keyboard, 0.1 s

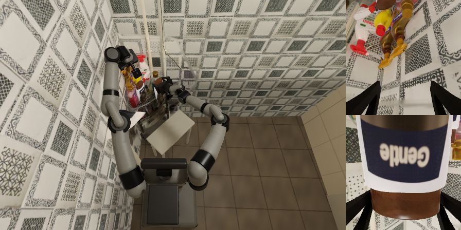R -102 944 753, -68 26 69, -71 0 -70, 72. L -261 739 711, -30 86 40, -78 2 -62, 59. Camera 1229, 0 88 47, 100 0 0

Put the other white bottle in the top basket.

R> a6 f1 w1 q1 x41
